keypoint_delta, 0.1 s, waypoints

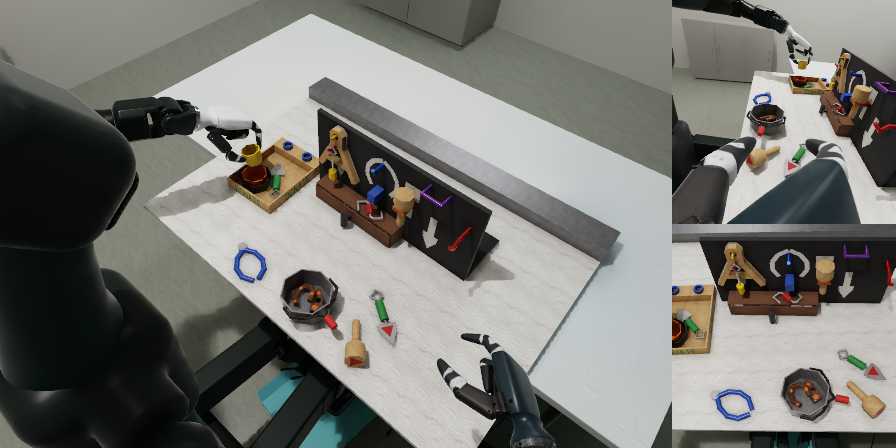R 184 685 311, -64 27 72, 72 -12 68, 48, tips -5 57 202, 1 120 199, -12 80 139, -35 88 135, -57 99 133. L -213 800 886, 33 91 -24, 64 -3 77, 45, tips -17 74 181, -7 171 173, 5 111 123, 28 117 119, 51 127 115. Camera 942, 0 77 63, 100 0 0

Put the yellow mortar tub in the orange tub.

R500500500495500496503498503t500501500i500499500r500500500 L512514503443515481500510549t500499500i500500500
